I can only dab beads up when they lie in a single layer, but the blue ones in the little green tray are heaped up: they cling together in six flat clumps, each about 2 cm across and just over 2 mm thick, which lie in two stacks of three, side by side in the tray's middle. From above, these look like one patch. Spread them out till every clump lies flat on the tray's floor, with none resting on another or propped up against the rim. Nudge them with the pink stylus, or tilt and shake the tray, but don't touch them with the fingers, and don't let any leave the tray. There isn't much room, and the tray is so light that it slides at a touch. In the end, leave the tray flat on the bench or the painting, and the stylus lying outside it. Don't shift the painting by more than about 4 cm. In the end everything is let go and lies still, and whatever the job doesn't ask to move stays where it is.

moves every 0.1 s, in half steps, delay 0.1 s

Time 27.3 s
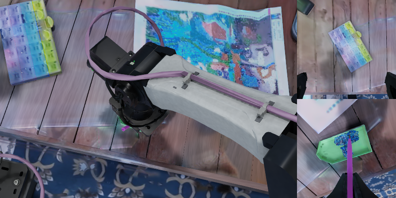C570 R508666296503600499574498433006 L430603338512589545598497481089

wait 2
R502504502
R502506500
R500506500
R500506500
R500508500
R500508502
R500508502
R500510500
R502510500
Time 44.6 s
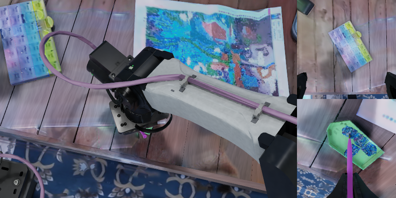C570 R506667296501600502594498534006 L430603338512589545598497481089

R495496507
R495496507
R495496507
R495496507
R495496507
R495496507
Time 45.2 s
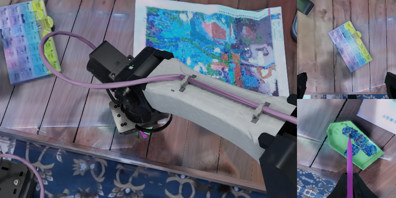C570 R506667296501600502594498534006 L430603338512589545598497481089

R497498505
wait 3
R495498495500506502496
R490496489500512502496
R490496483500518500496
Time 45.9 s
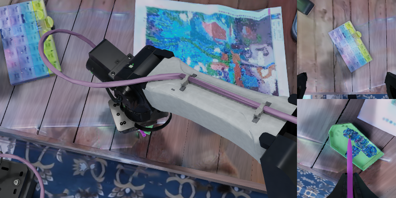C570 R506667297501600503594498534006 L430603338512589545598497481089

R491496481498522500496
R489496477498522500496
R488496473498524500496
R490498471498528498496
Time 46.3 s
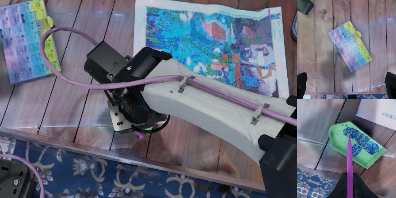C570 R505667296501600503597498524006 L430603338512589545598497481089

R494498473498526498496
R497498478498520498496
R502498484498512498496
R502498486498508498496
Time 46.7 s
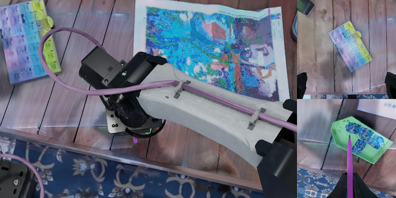C570 R504667294501600503599499515006 L430603338512589545598497481089

R502498486
R502498486
R504498485
R504498487
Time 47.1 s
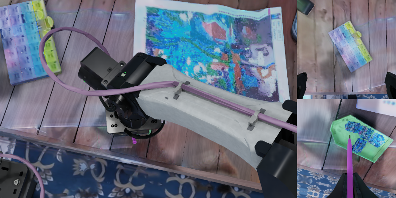C570 R504667294501600502599498512006 L430603338512589545598497481089

R505498491
R505502493
R504504497
R502504498
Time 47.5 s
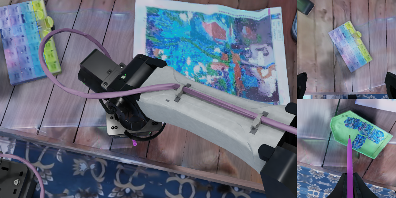C570 R504666292502600502599498512006 L430603338512589545598497481089

hold
hold
R497502496
R497502494498498500496
R497502494
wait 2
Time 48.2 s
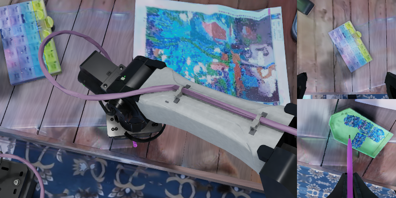C570 R504666292502600501599498512006 L430603338512589545598497481089

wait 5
R500500500500506498496
R500500500500514498496
R498500500500560500496
R498500502502602500496
R499502504502636500496
R499502504502652500496
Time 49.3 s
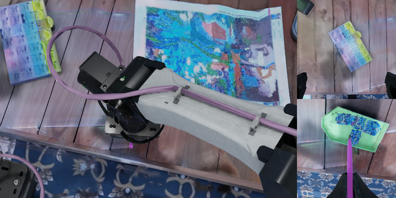C570 R505666291503600500597497477006 L430603338512589545598497481089

R499500504502616500496
R499500504502574500496
R497500505502540500496
R498502502500520500496
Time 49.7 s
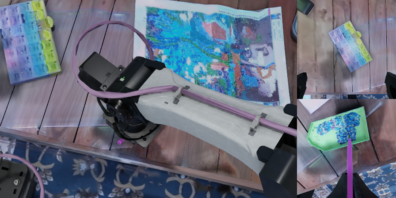C570 R505666290503600499577497437006 L430603338512589545598497481089

R499500504500512500496
R499500504502508500496
R499500504
R499500504
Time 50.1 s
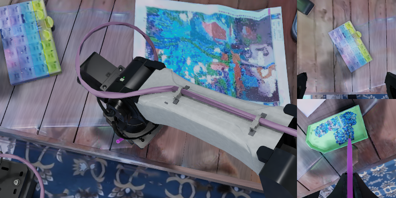C570 R505666290503600498574497433006 L430603338512589545598497481089

R499500504
R499500504
R499500504
R499500504
R499500504
R499500504
hold
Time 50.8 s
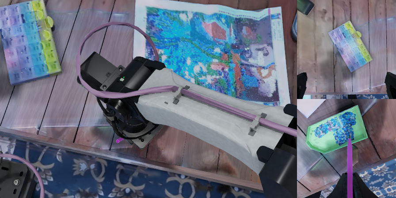C570 R505666290503600499573497432006 L430603338512589545598497481089

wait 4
R502504502498504500496
R505504505498508500496
R505506505498510500496
R507506507498514500496
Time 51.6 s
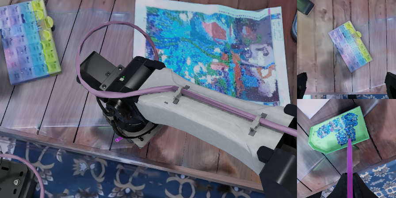C570 R505666291503600500573497432006 L430603338512589545598497481089

R507506507498512500496
R507506505498510500496
R506506503498508500496
R506506503498506500496
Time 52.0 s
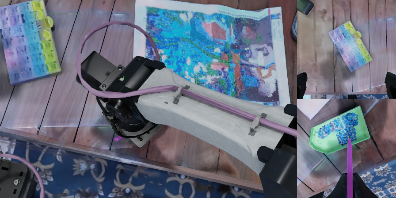C570 R504666291503600500572498430006 L430603338512589545598497481089

R508506503498506498496
R508506501498506498496
R508506501498506498496
R508506499
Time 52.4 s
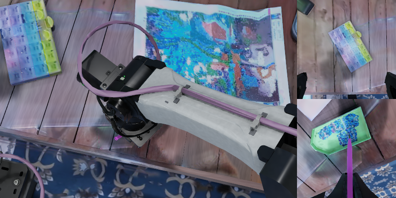C570 R505666292502600500571498429006 L430603338512589545598497481089

R506506497
R505506495
R503506495
R503506495
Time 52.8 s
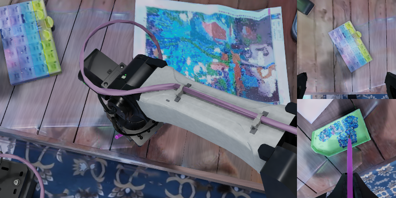C570 R505666292502600500569498428006 L430603338512589545598497481089

R501504496
R502502498
hold
hold
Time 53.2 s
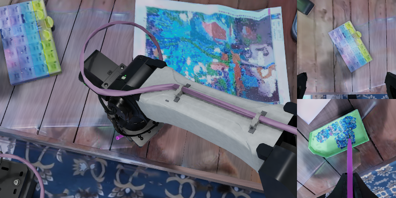C570 R505667292503600500569498428006 L430603338512589545598497481089

R500500498498472500496
R500500498498444500496
R500500498500420500496
R500500498500408500496
R500498500500402500496
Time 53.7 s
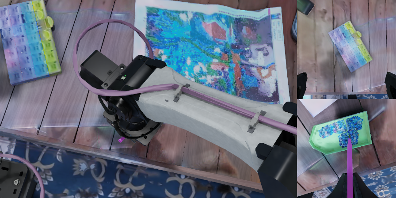C570 R505667292503600500586497450006 L430603338512589545598497481089

R500498500500400500496
R498498500500424500496
R498496500500452500496
R498498500500474500496
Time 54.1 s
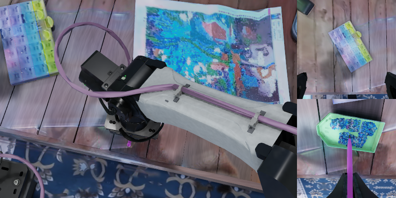C570 R505667292503600501599497485006 L430603338512589545598497481089

R498496500500484502496
R498496500500490502496
R498496500500492502496
hold
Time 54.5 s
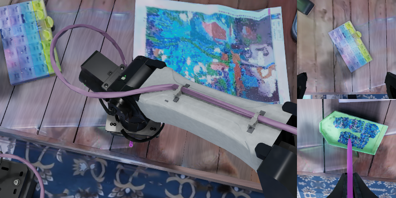C570 R505667292503600501599497490006 L430603338512589545598497481089

hold
hold
hold
hold
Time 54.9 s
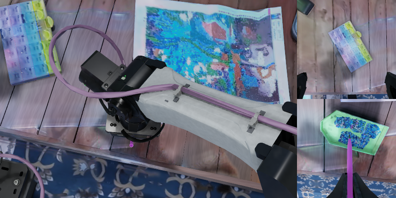C570 R505667292502600501600498492006 L430603338512589545598497481089

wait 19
R498492502502500502496
R496484503503500504496
R495474505505500505496
R495468505507500507496
R499478496515494504496
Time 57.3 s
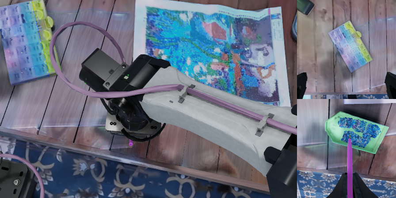C570 R504664292500600503600500492006 L430603338512589545598497481089

R504490487522488501496
R508502483530484496496
R501504482536480495496
R496504488540480496496
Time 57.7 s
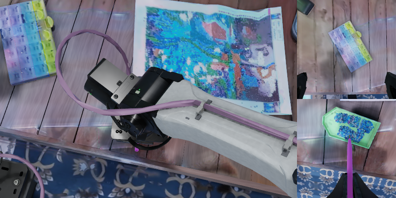C570 R507663288500599512600501497006 L430603338512589545598497481089

R497500494542480498496
R496498499544480498496
R496498499544478498496
R493496505534484499496
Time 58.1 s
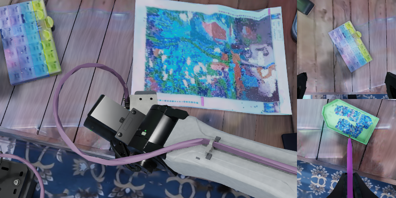C570 R508664284499596528600499507006 L430603338512589545598497481089

R490494514524490499496
R487492520516494500496
R488494516512496498496
R491496511510496499496
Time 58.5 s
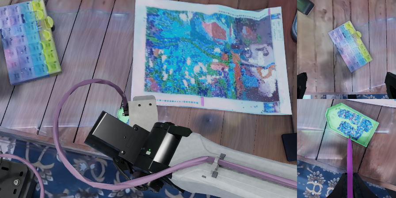C570 R508663284498594534600499509006 L430603338512589545598497481089

R491498509508496499496
R491498507506496499496
R494500503
R496500501
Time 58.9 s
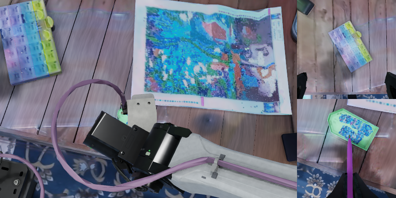C570 R507663286497593538599498511006 L430603338512589545598497481089

hold
hold
hold
hold
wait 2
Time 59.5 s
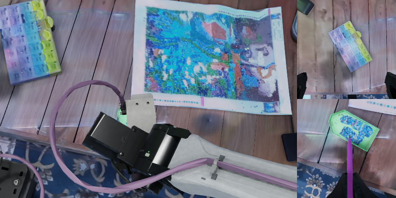C570 R507662286497592538599498511006 L430603338512589545598497481089

hold
hold
hold
hold
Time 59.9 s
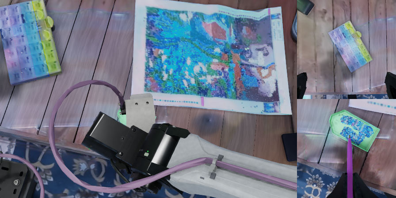C570 R507663286497592538599498511006 L430603338512589545598497481089

hold
R516492512504498499496
R532484526508496501496
R564472550514494502496
R590462568521494503496
R611462587527492506496
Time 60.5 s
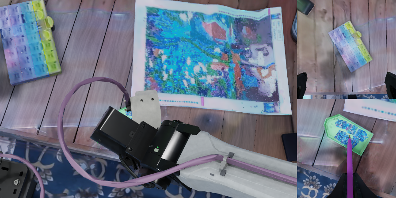C570 R512661289497592540599498513006 L430603338512589545598497481089

R614470595531486506496
R617488601533482505496
R611498602533478507496
R603504603536474509496
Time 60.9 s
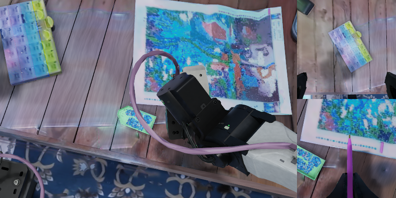C570 R537659306497585552599497512006 L430603338512589545598497481089

R596504606538470513496
R586506607540468515496
R580510610544466514496
R566526600540466513496
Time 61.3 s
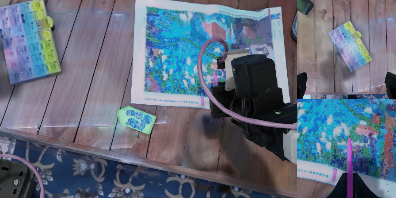C570 R558664321493578562599498514006 L430603338512589545598497481089

R557534589540466513496
R532524572538470511496
R516514556536472511496
R499496538529478508496
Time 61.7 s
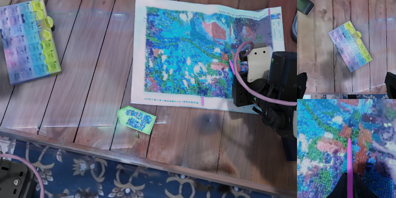C570 R569674330486573567598500520006 L430603338512589545598497481089

R491488525523482507496
R490490516517488506496
R493498509513490506496
R494504503511494507496
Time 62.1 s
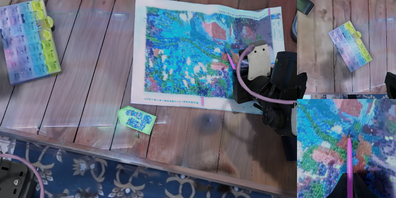C570 R569675334481567571596499527006 L430603338512589545598497481089

R494504501509494505496
R496500499507496505496
R495502495505496505496
R495502493505496505496
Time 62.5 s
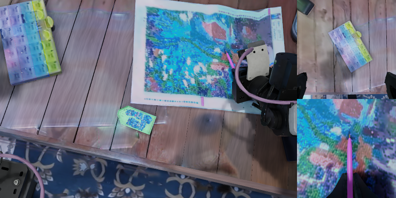C570 R569676335480566573596498527006 L430603338512589545598497481089

R495500493505496505496
R495500491503496506496
R495500491503496506496
R495500491503496506496
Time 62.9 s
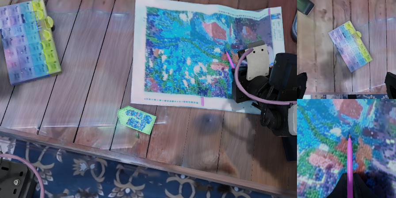C570 R568676335480565573596498528006 L430603338512589545598497481089

R497500492503496504496
R497500496
hold
hold
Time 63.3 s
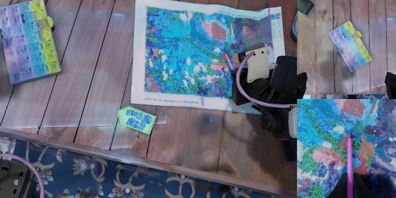C570 R568676334478564574596500529006 L430603338512589545598497481089

hold
hold
R502500500500500500516
R502502500500500500516
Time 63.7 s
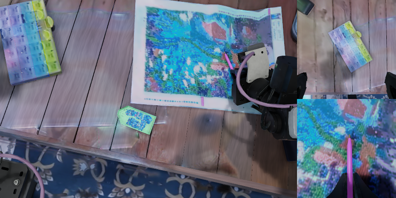C570 R568676334477564574596500530008 L430603338512589545598497481089

R502492500498500500520
R500482500498500500509
R501454494498500500513
R505424491500500500509
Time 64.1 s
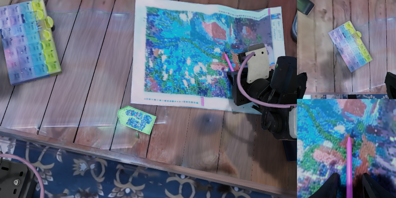C570 R568676333477565573596500529032 L430603338512589545598497481089

R507398481
R512394468
R508436469
R503476475490500501500
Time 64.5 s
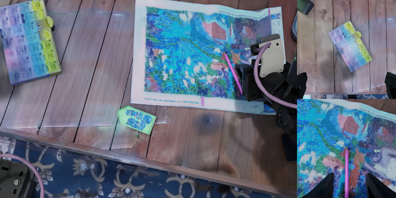C570 R570660332478560577596498529036 L430603338512589545598497481089

R498506484488498502500
R497504492492500501500
R498496498
R498494502
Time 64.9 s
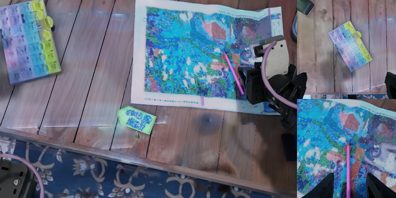C570 R570660329477563574596500529036 L430603338512589545598497481089

R499492504
R499488506
R501488506
R501490506
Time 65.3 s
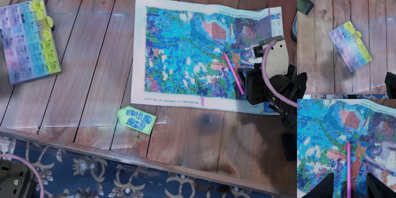C570 R570660329477564573596501529036 L430603338512589545598497481089

R503492504
R501492504
R502494502
R500496502
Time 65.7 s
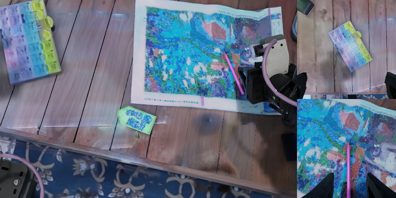C570 R570660329477564573596500529036 L430603338512589545598497481089

hold
hold
hold
hold
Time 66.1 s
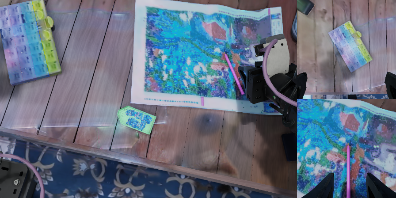C570 R570659329477564574596500529036 L430603338512589545598497481089

hold
hold
hold
hold
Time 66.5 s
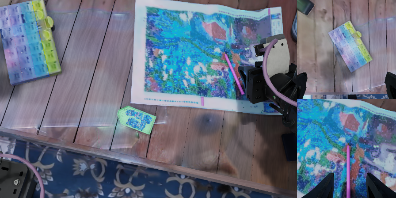C570 R570659329478564574596500529036 L430603338512589545598497481089

hold
hold
hold
hold
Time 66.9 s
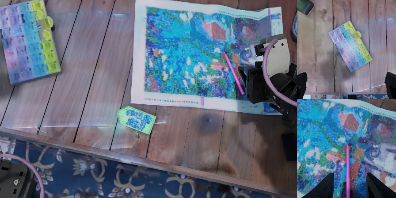C570 R570659329478564574596500529036 L430603338512589545598497481089

done
